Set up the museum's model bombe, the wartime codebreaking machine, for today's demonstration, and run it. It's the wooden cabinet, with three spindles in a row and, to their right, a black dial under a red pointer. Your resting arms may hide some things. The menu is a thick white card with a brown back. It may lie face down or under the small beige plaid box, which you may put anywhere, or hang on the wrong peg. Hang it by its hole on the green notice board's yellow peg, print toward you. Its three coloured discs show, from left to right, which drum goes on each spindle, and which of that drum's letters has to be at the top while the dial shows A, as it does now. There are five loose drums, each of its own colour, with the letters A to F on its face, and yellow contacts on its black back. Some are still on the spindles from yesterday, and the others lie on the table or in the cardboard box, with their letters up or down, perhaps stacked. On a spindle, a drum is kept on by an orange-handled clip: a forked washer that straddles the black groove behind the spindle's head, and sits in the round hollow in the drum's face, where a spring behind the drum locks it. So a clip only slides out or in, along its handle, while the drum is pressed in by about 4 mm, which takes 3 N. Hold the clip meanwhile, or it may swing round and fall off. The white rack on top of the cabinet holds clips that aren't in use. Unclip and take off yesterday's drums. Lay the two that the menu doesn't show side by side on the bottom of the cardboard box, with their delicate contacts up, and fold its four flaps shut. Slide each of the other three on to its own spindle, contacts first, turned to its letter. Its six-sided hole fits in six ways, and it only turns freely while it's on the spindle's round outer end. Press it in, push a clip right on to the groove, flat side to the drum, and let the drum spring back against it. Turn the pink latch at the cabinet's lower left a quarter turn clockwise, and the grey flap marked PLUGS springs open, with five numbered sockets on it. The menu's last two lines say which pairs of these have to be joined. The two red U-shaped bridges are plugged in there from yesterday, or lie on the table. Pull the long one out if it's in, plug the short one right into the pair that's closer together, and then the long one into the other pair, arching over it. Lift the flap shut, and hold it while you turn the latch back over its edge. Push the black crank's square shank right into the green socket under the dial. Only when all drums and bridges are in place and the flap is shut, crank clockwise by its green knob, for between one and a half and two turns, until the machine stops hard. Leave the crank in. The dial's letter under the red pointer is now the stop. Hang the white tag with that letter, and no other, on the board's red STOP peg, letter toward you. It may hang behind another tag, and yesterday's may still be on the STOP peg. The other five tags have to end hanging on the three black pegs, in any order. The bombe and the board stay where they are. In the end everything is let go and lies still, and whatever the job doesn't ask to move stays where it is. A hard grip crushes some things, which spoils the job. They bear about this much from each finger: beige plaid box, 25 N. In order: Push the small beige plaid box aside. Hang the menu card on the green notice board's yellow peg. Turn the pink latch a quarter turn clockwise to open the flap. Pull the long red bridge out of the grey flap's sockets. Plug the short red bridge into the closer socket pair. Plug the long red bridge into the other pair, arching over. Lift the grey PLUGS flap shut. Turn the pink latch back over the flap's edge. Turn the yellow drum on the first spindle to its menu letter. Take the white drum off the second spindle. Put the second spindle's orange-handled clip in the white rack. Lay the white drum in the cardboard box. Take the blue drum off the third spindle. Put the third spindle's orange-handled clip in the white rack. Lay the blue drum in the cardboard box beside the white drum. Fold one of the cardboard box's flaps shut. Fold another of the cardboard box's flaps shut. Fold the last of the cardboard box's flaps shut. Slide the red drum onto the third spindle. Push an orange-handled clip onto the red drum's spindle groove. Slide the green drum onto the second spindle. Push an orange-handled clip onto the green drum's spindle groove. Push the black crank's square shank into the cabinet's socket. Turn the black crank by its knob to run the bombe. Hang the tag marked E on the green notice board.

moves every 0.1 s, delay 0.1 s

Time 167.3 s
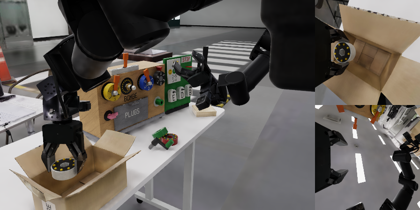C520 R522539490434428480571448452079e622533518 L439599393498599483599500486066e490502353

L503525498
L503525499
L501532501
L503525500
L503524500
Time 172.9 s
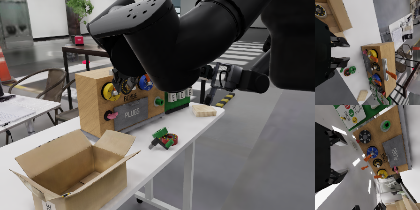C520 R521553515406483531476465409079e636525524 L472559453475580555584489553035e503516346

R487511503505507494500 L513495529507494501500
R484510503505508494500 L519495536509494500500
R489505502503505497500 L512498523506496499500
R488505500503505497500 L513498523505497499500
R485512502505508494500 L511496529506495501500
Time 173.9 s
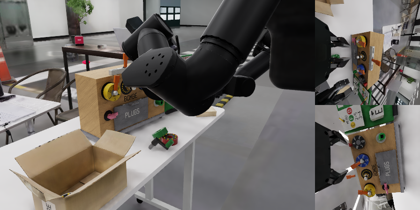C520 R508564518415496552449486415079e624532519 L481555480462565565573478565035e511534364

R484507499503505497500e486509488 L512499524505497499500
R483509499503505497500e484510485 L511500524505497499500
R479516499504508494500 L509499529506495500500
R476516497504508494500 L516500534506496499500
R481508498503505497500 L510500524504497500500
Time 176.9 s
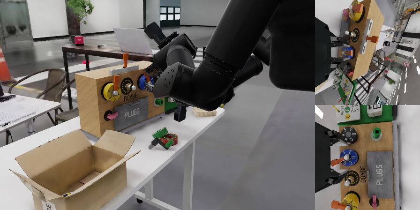C520 R492573520424500565435500424079e607538508 L490557512449552569562466571035e522542391

R491500508 L495505510e491494506
R492500508 L495505508e489494505
R494499506 L495503506
R496500504 L497502504
R496500503 L498502504
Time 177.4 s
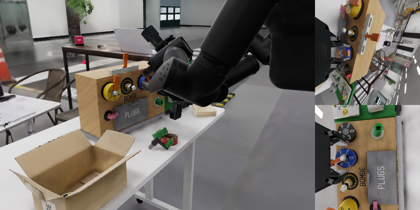C520 R489573524424500565435500424079e604537508 L487560516449552569562466571035e519540394

R495501504 L498502506
R494500505 L497502506e492495504
R495500505 L498502506e491494503
R497500502 L498501503
hold
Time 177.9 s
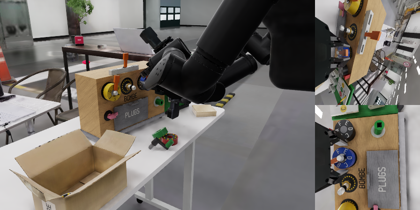C520 R486572526424500565435500424079e602537508 L486561518449551569562466571035e517539395

R500501500500500499460 L500500500500500500465
R500501500500500499460 L500500500500500499465
R500501500500500500460 L500500500500500500478
R501501501500501500460 L500500500500500500479
R501500501500500500460 L500500500500500500479
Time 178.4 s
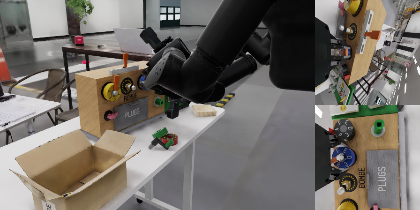C520 R486573526424500565435500424066e602537508 L486561518449552569562466571022e517539396

R501500501501500500460 L500500500500500500479
hold
hold
hold
hold
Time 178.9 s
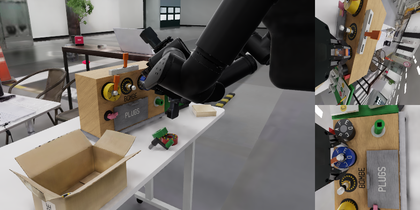C520 R486572526424500565435501424066e602537508 L486561518449551569562466571022e517539396

R499501502
R497501503
R497500504
R497500504
R497500504 Le494497499
R498500503 Le494497499
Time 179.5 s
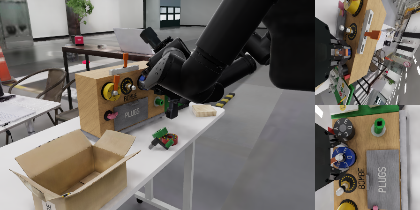C520 R485573526424499565435501424066e601537508 L486561518450551569562465571022e517539396

R499500502
R499500502
R499500502 L499498499
R499500502 L498495499
L498493498
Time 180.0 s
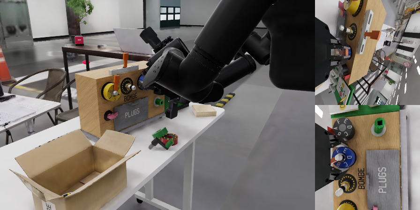C520 R485573527424499565435501424066e601537508 L486561518450552569562466571022e515538395

L498492498
L497490498
L497489498e489493497
L497487498e488493497
L497487497
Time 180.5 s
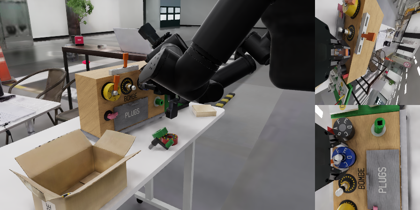C520 R485573527424499565435501424066e601537508 L484557517449552569561466571022e513536395

L499485496
L498483494
R503500498 L499480492
R508500494 L501479490
R512501490 L503479489
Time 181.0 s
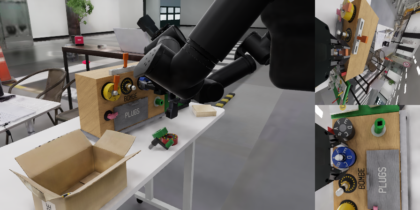C520 R486572526424500565435501424066e602537508 L484550514449552569562466571022e510535393

R514501488 L504480488
R510501492 L503488493
R510501492 L502495498
R511501491
R510501492
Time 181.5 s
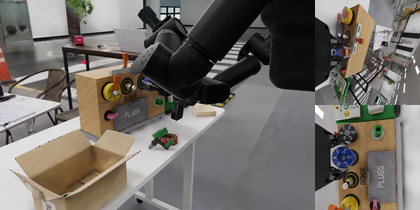C520 R491572522424500565435501424066e605538508 L485544510449551569562466571022e508534390

R508501493
R508501494
R507501493
R505500491
R503499491
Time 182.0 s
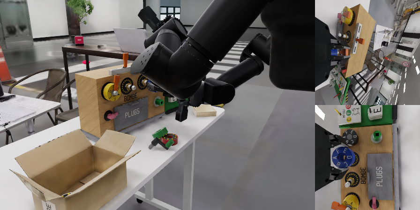C520 R495573520425500566434501425066e608538509 L485544510449552569562466571022e508534390

R503499492
R503499492
R502500492
R500500494
R499499495
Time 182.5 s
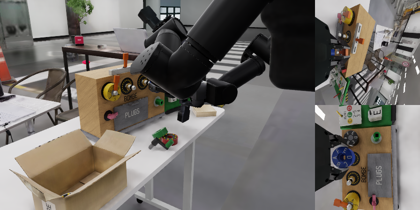C520 R496573518425500566434501425066e610538509 L485543510449552569562466571022e508534390

R499499495
R499499495
R499499495
R499499497
R499499498
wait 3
R509500491 L496496486496500504490
R517500484 L493492472492500507490
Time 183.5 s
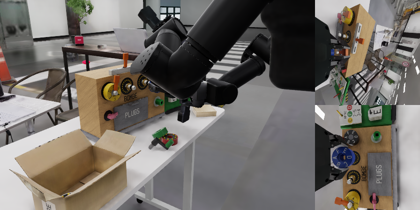C520 R497572517424499566434501424066e610538509 L485543509449552569562467571022e507533389

R515503488 L493492478494501506490
R517502488 L482491487494500506490
R522500484 L471490488491500508490
R519503485 L473489491494500507490
R509503494 L471491496495499506490
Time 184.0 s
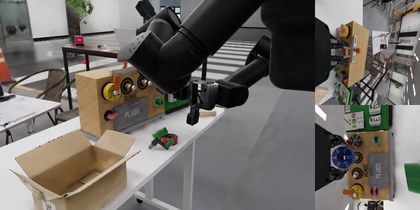C520 R505572509424499565435501424066e615539509 L478539500443555562566484574022e501528385

R503501500 L470495500494499505490
R501500502 L469493501495499505490
R501500502 L481495501498500503490
R501500502 L485497502499500501490
R501500502 L485499502498500501490
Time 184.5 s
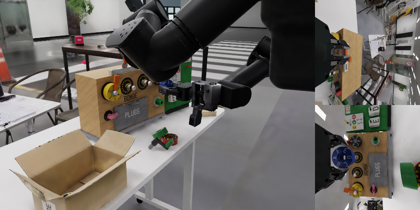C520 R507573507424500565435501424066e616539509 L466537500439555558566495575022e496522387

L484498503498500502490
L488497503e500499506
L491498503499500501490e501500506
L492500502499500501490
L492500502
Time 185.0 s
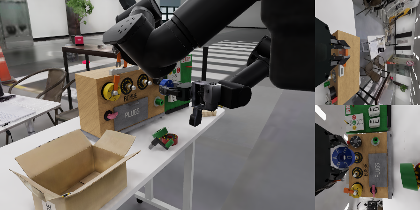C520 R507573508424500565435501424066e616539509 L460536501438555556566498575022e495521389

L492499502499500501490
L492500502
L495500502
hold
hold
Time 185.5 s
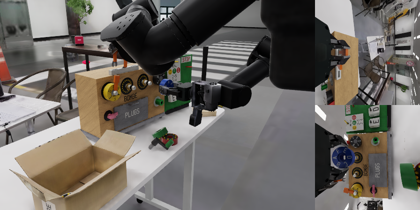C520 R507573508424500565435501424066e616539509 L457535501437555556566499575022e494519390

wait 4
L500502500
L500504500
L501506500
L501507499
L501508499
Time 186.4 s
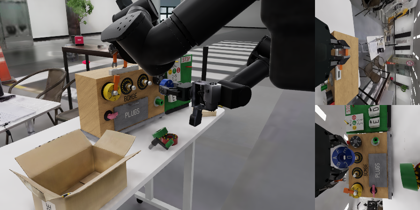C520 R507573508424500565435501424066e616539509 L457537502437554556566500575022e495520390

L500508499
L500509499
L500509499
L500510499
L500512498
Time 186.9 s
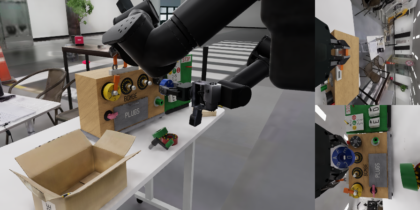C520 R507573508424500565435501424066e616539509 L457538502437553556566499575022e495521389

L501513498
L501513497
L501508498
L501504498
L501504498
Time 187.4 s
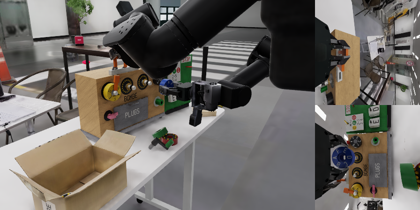C520 R507573508424500565435501424066e616539509 L456541502437554556566499575022e496521389

L501504499
L502504499
L502504499
L501503499
L501502499
L501502500
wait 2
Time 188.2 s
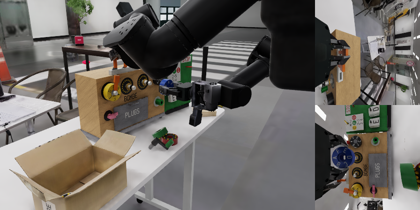C520 R507573508424500565435501424066e616539509 L457542502437554556566500575022e496521389

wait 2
L500500500500499500515
L501499500500499500515
L500498500500500500513
L498495500501500501505
R501495487500493502490 L505489494
R503491475500486505490 L512483487
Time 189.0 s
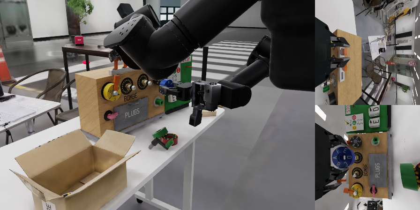C520 R507572507423499564436501423066e617539509 L458542501438555555566500575035e496522388

R505490469501483505490 L517482483500500499500
R505491468501483505490 L518481482500501499500
R504491471501484505490 L519480480502504496540
R504492474501486504490 L521482477503506493540
R504493480501489503490 L514484479503505495533
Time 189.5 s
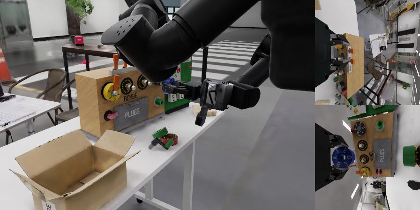C520 R508567493409490540460497409066e621537513 L468534493444558559570495571056e495521380

R503493479500489504490 L515485479503506494515
R503492477500488504490 L519485476503508492506
R503494479501489503490 L517485476503507493500
R504493479501488504490 L516486476504507492500e503494470
R504492476501486505490 L519487474504508490500e504492467
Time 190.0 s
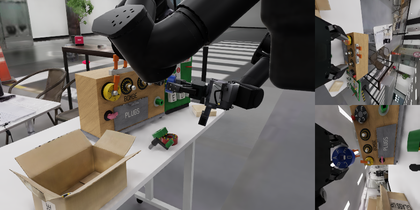C520 R510562483404484521479496402066e622535515 L479527482462561569577480560079e494517366

R503495480501489503490 L515489477503506492500
R503494480501489503490 L514490476503506493500
R504491476501487504490 L518489474503508491500
R504494480501489504490 L514491476502507493500
R504494480501489504490 L514492476502507493500
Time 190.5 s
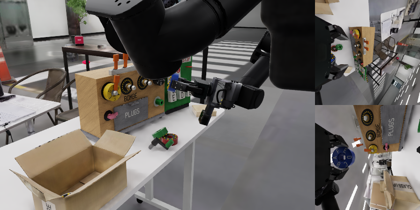C520 R511558472403476500501496400066e621534516 L489522470484561577580463546079e497511350

R504493476501487504490 L518493473503508491500
R503493479500489503490 L514495476502506493500
R503493479500489503490 L514497475502506492500
R504492475501487505490 L518496472503509490500
R503493480501489504490 L513500475501507493500
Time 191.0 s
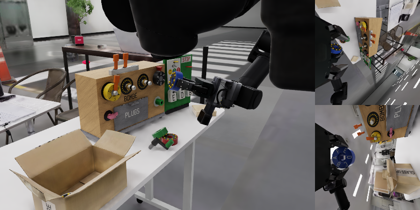C520 R513554461407470480522498402066e619534517 L499517458507556582579446530079e502500334

R503493479501489503490 L514504474500507493500
R504492476500487504490 L519503471502508490500
R503493479500489504490 L512502476503505491500
R503494481501490504490 L510505477504506491500
R504492478501488504490 L512508473504508490500
